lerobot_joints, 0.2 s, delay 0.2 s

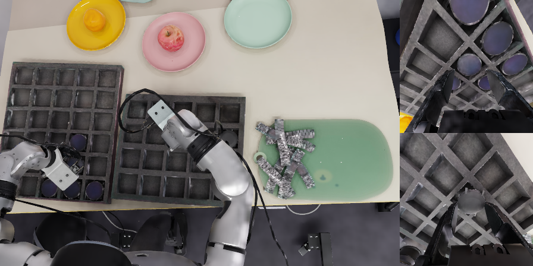R joints -90 -25 57 34 100 80 -28, 330 -19 57, 22 20 -96, 66 -75 -1, 47. L joints -68 83 -70 20 9 -46 -68, 255 286 51, -1 1 -100, -67 74 1, 58. Camera 147 -203 867, 22 16 -96, 2 -99 -16
{"right_j1.pos": -89.6, "right_j2.pos": -25.2, "right_j3.pos": 56.5, "right_j4.pos": 33.6, "right_j5.pos": 100.4, "right_j6.pos": 80.4, "right_j7.pos": -27.7, "right_grip.pos": 58, "left_j1.pos": -68.3, "left_j2.pos": 83.4, "left_j3.pos": -70.5, "left_j4.pos": 20.0, "left_j5.pos": 9.5, "left_j6.pos": -45.8, "left_j7.pos": -68.2, "left_grip.pos": 70}

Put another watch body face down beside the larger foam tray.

{"right_j1.pos": -87.8, "right_j2.pos": -24.3, "right_j3.pos": 56.8, "right_j4.pos": 32.6, "right_j5.pos": 100.1, "right_j6.pos": 78.7, "right_j7.pos": -28.8, "right_grip.pos": 45, "left_j1.pos": -66.0, "left_j2.pos": 81.4, "left_j3.pos": -71.0, "left_j4.pos": 20.8, "left_j5.pos": 12.8, "left_j6.pos": -44.5, "left_j7.pos": -64.2, "left_grip.pos": 71}
